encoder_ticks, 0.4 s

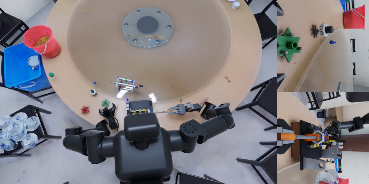R joints -58 -70 130 -78 -53 -67 42, 219 -253 112, -1 97 -25, 100 1 0, 14. L joints -23 54 -94 -99 51 -42 79, 340 284 32, 86 33 -39, 36 -93 0, 106. Camera 10 4 1258, 33 -1 -94, -9 -100 -2
1393,1256,3521,1165,1447,1285,2522,14,1788,2666,973,918,2628,1565,2943,106

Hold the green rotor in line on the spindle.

1393,1256,3521,1165,1447,1285,2522,0,1794,2647,1007,958,2649,1574,2911,107
